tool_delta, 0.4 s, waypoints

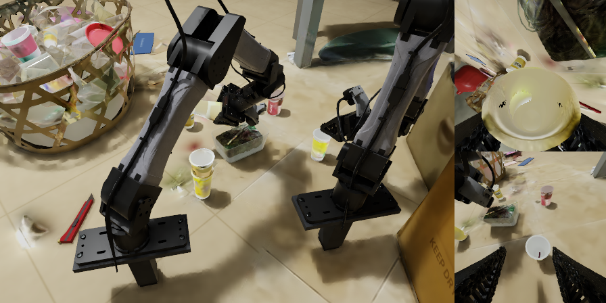R 295 524 663, -56 53 64, 80 17 57, 73. L -28 533 738, -62 68 39, -9 43 -90, 63. Camera 679, 0 69 73, 100 0 0

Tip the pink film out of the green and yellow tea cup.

R474519507508517478501 L495508507501480512498
